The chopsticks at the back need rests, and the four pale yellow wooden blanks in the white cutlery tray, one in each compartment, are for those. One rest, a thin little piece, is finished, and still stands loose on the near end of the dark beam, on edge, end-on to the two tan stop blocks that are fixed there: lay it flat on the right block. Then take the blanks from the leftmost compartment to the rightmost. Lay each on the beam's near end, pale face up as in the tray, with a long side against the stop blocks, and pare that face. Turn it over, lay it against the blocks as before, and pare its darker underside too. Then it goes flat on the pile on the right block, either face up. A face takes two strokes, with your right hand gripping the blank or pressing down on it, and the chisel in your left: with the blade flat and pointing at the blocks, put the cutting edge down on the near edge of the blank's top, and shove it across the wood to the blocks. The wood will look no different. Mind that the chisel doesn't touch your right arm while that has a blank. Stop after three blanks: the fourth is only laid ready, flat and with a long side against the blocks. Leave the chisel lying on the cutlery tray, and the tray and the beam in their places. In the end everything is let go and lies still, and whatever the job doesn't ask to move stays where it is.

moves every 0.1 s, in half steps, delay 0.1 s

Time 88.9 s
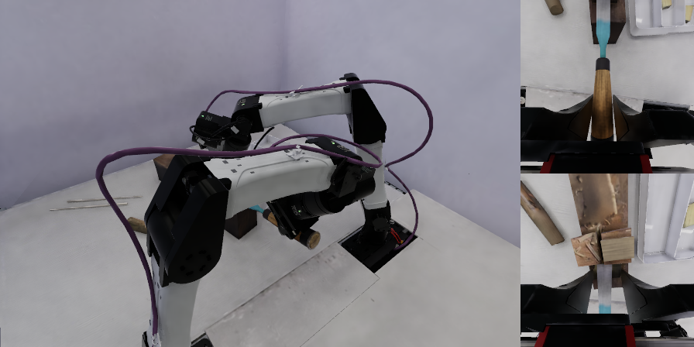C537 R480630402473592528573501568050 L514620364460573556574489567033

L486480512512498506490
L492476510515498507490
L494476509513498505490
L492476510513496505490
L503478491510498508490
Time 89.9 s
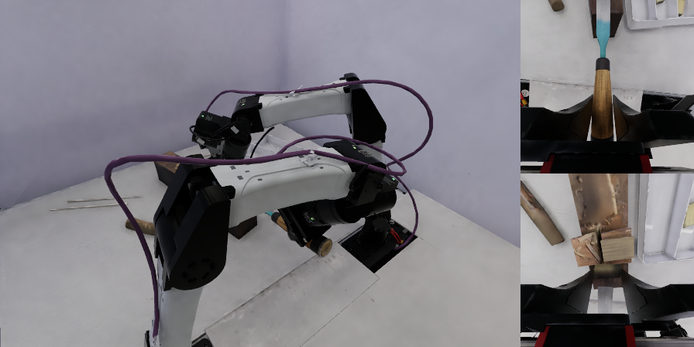C537 R480630402473592528574501568050 L519617355462571559577488563033

R529478482504502499490 L475486411508540502490
R540462477507500495490 L445480409509542499490
R542440480508498494490 L445478438509532496490
R545420484508498494490 L456482465509524496490
R535410483506496498490 L482492491509514499490
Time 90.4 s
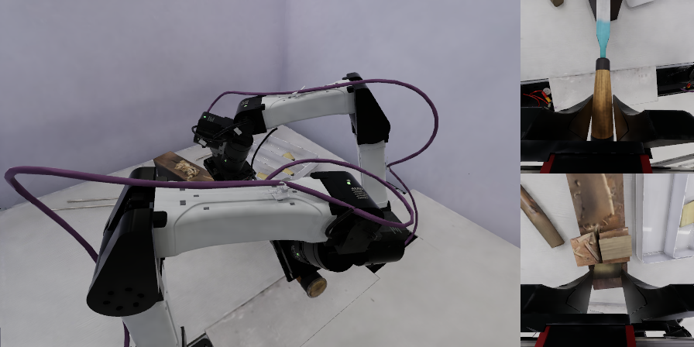C537 R481629403472590533575500566050 L514614337477571566589488545033

R522408480502492503490 L492506503508508504490
R510426493499490503490 L501504509508506504490
R501444509496486498490 L502502511507506503490
R498460526495486493490 L501502509507506503490
R496476539495486486490 L500502510508506504490
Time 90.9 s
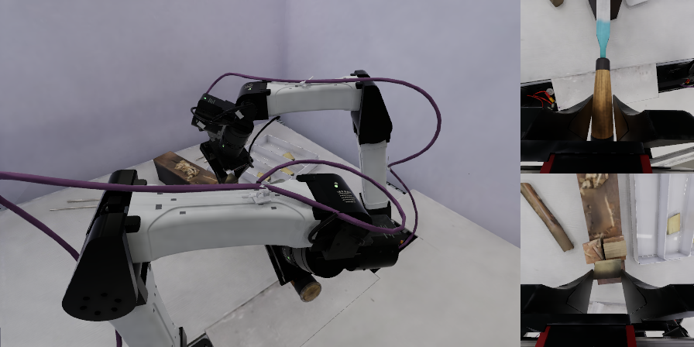C537 R477618406465586537576503565049 L512614336479571567590487542033

R501502533489488481490 L500500510507504503490
R505516518484488477490 L500498507506502501490
R515520494479488476490 L501496504
R522516480477488477490
R526510470479488480490
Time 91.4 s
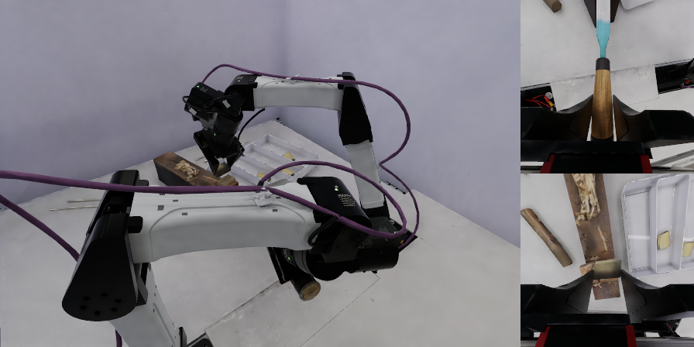C537 R471619417467587537577502564049 L512614337479569569591487540033

R527506469483488483490
R529500468484488484490
R527496469485488486490
R527494469485488486490
R529494468488488486490
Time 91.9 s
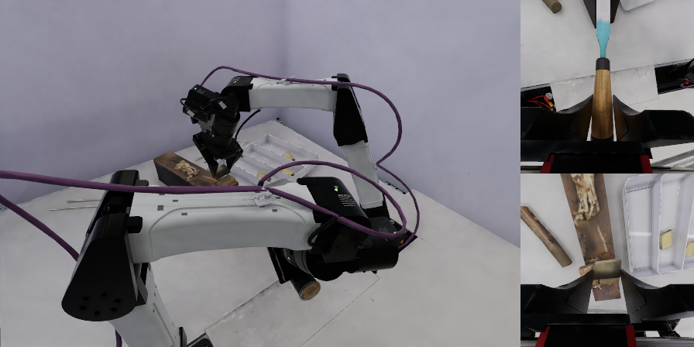C537 R471621418469589535577502563049 L512614337479569570591487540033

R529494468488488486490
R531496467488488486490
R528494471488490486490
R526496475491492487490
R524500481494494487490
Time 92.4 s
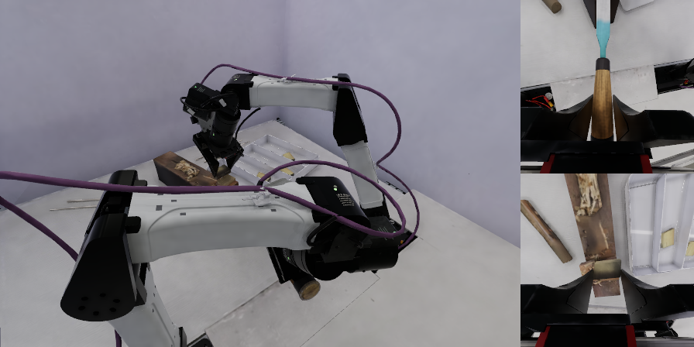C537 R472620416469590532576503565049 L512614337479569570591486540033

R521508488495496489490
R517510493499498491490
R508508497
R503506501
R500506500
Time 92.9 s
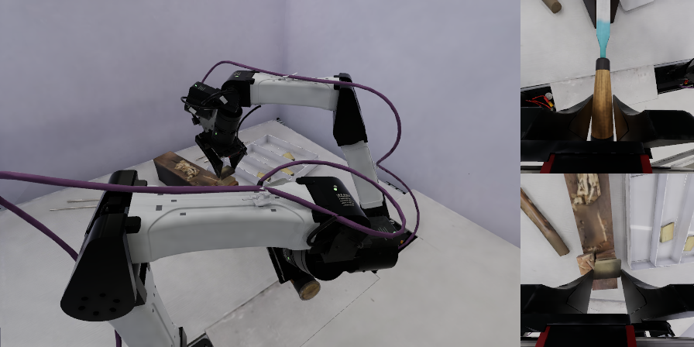C537 R475619414473592528574502567049 L512614337480569570591486540033

R500506500
R500506500
R500504500
hold
R497500502
R497500502
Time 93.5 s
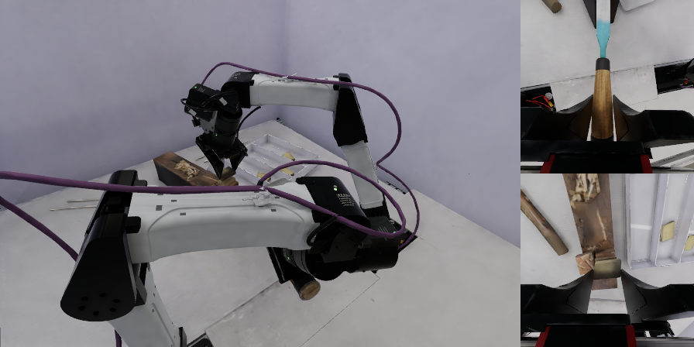C537 R475620414474593527574501567049 L512614337480569570591486540033

R496498505
R495496503
R495496503
R497496502
R497496502
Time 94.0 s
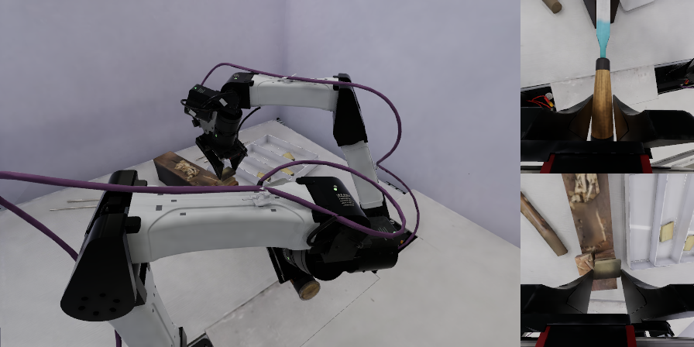C537 R475620414474592528574500567049 L512614337479569570591487540033

R498498501
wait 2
R497500499
R496504501499502503490
R494510502
R494516502
R502520499
R506518498499500498490
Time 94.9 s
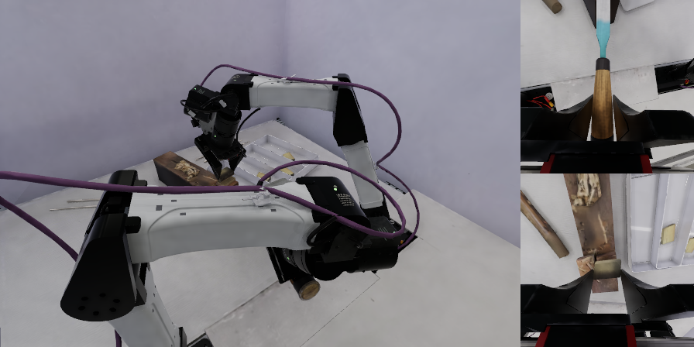C537 R474621414473592529574501567049 L512614337479569570591487540033

R506510498499500498528
R503498498498500501528
R508494497501502502525
R511488495
R522470490505502504500
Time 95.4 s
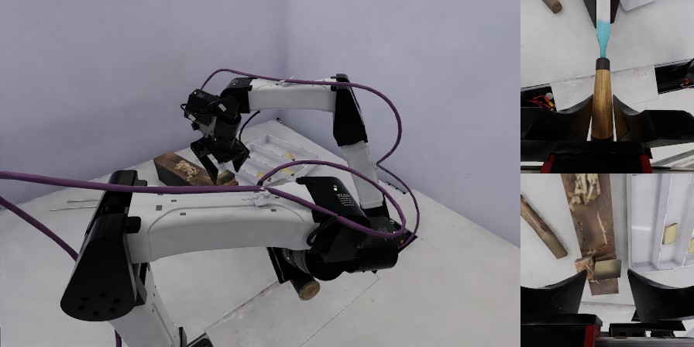C537 R474623414473592529574501567076 L512614337479569570591487540033

R532452483509504506500
R540436480511504509500
R543424478511506512500
R555438506505528507500
R566460529500550500500
